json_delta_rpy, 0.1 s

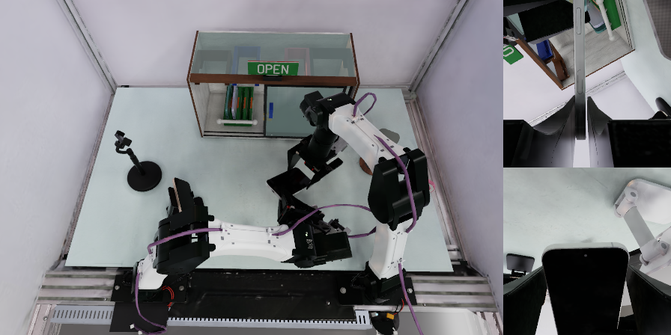R 285 -109 137, -14 16 -98, -74 -67 -1, 71. L 211 -60 175, 95 2 -31, -30 38 -88, 10. Camera -169 6 955, 51 2 -86, 2 -100 -2

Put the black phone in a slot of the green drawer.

{"right": {"position": {"x": -1.3, "y": 0.4, "z": 0.7}, "rotation": {"roll": 0.0, "pitch": 0.5, "yaw": -0.1}, "grip": 1.00}, "left": {"position": {"x": -0.1, "y": -0.1, "z": -1.9}, "rotation": {"roll": 0.5, "pitch": 0.5, "yaw": -0.2}, "grip": 0.00}}
